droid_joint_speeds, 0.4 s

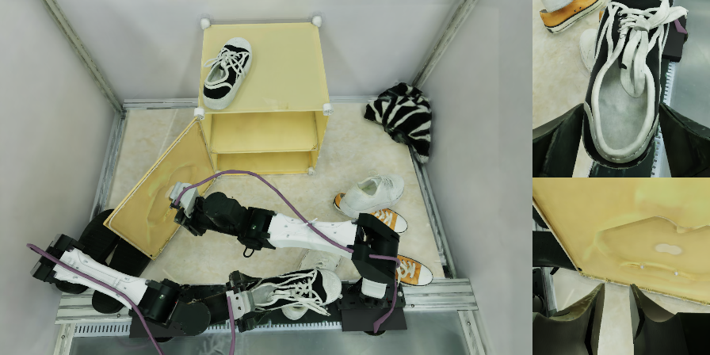R joints 71 104 80 9 1 -1, 185 222 235, 32 91 -27, 94 -33 0, 24. L joints -112 45 28 0 -37 -7, -12 12 200, 28 -94 -22, -96 -27 -7, 70. Camera -113 4 996, 47 -1 -88, -3 -100 0

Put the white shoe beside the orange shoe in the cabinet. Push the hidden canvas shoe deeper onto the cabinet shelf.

[0.03, -0.08, -0.07, -0.04, 0.06, 0.02, 0.72, 0.00, 0.01, 0.01, -0.01, 0.00, 0.00, 0.66]
